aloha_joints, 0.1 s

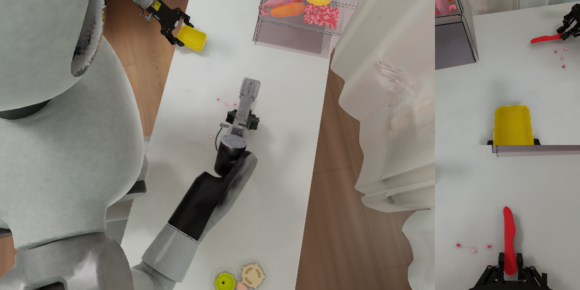R joints 4 11 -44 -92 -4 41 18, 338 100 37, 36 59 -72, 86 -51 1, 17. L joints 45 34 -24 -93 -9 -1 -50, 224 389 40, 55 -44 -71, -63 -78 0, 59. Camera 182 -201 960, 6 24 -97, 97 -24 0
[0.787, 0.600, -0.425, -1.615, -0.165, -0.018, -0.880, 0.85, 0.067, 0.186, -0.760, -1.612, -0.075, 0.720, 0.318, 0.25]

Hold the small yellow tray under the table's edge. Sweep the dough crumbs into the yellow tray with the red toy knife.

[0.915, 0.506, -0.447, -1.695, -0.146, -0.063, -0.829, 0.75, -0.117, 0.299, -0.764, -1.802, -0.082, 0.702, 0.269, 0.14]
